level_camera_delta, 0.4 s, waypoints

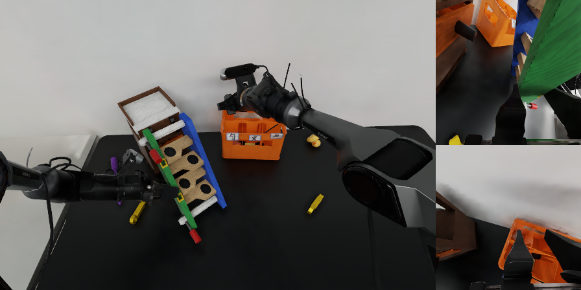R 36 439 548, -23 64 73, 95 0 30, 43. L -143 511 301, 85 48 22, 49 -56 -67, 51. Camera 628, -3 76 65, 100 4 0

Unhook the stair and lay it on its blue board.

R500500500500500500501 L535444455467494531459
